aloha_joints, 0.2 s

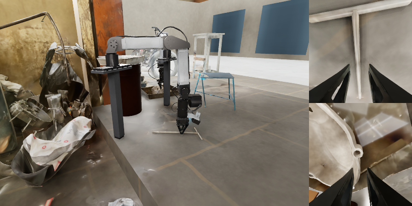R joints -55 165 66 7 0 25, 165 -550 80, -2 2 -100, -98 -17 1, 32. L joints -146 180 94 -5 0 9, -299 106 23, 1 0 -100, -44 90 0, 42. Camera -615 963 495, 47 -82 -32, -87 -50 -2
[-2.544, 3.138, 1.646, -0.091, 0.000, 0.149, 0.43, -0.966, 2.874, 1.158, 0.115, 0.000, 0.433, 0.32]

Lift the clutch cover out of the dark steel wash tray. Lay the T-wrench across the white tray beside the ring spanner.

[-2.534, 3.162, 1.675, -0.095, 0.000, 0.150, 0.44, -0.966, 2.912, 1.184, 0.145, -0.002, 0.411, 0.33]
